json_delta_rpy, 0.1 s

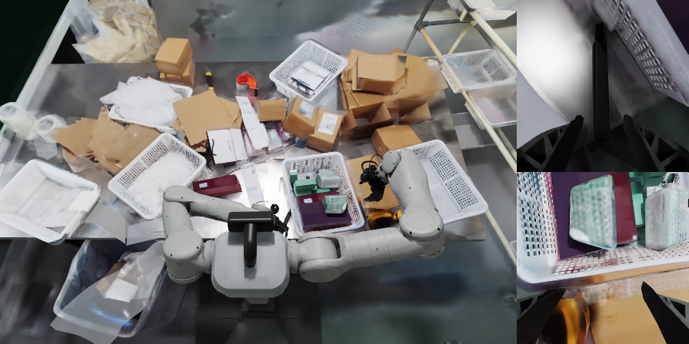R 326 -467 197, -1 20 -98, 100 1 -1, 82. L 209 -105 73, 15 -34 -93, -41 -87 26, 45. Camera -160 -40 1326, 46 2 -89, 0 -100 -2

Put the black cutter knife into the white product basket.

{"left": {"position": {"x": 1.2, "y": -4.7, "z": -14.7}, "grip": 0.55}}
